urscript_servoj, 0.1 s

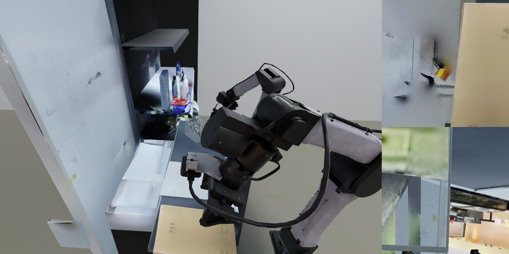R joints -47 75 36 -41 -58 94, 245 -364 96, 68 51 -53, -64 76 -9, 28. L joints 13 76 99 -84 7 10, 274 355 308, 49 0 -87, 1 -100 1, 94. Camera 284 662 680, 6 -86 -51, -100 -7 0
servoj([-0.8282, 1.3099, 0.6213, -0.7222, -1.0104, 1.6415]) # right
rq_move(179) # right
servoj([0.2223, 1.3314, 1.7333, -1.4652, 0.1164, 0.1784]) # left
rq_move(0) # left

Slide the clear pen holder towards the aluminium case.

servoj([-0.8066, 1.2880, 0.5934, -0.6413, -1.0211, 1.7014]) # right
rq_move(178) # right
